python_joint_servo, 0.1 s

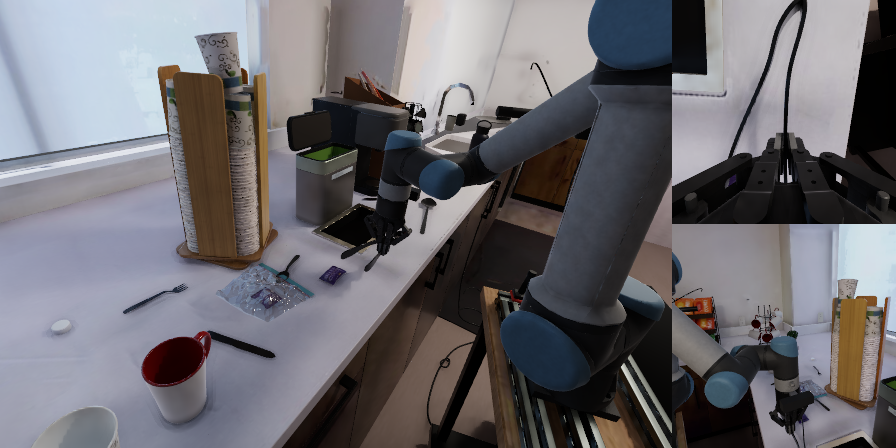R joints -224 -84 129 -137 -90 60, 402 -199 74, 1 -2 -100, -97 23 -2, 4. Camera 339 538 536, 23 -84 -48, -95 -30 8
arm.servo_j([-3.901, -1.458, 2.248, -2.383, -1.575, 1.039])
arm.gripper.move(0.004)

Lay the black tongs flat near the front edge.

arm.servo_j([-4.068, -1.460, 2.332, -2.444, -1.570, 0.754])
arm.gripper.move(0.000)
